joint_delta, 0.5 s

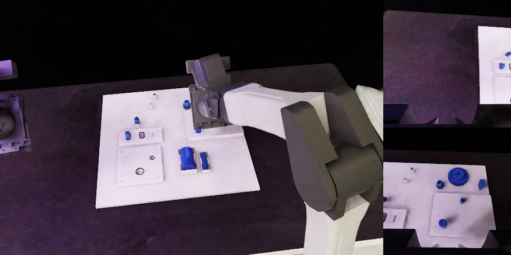R joints 13 103 70 -12 11 12, 453 -166 93, 71 -2 -70, -5 -100 -1, 29. L joints -4 87 78 -41 -3 -3, 377 227 192, 64 0 -77, 0 -100 0, 25. Camera -128 -10 731, 67 -14 -73, -21 -98 -1

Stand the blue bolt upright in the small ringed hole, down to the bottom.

R428604663424414402499 L500500500500500500499
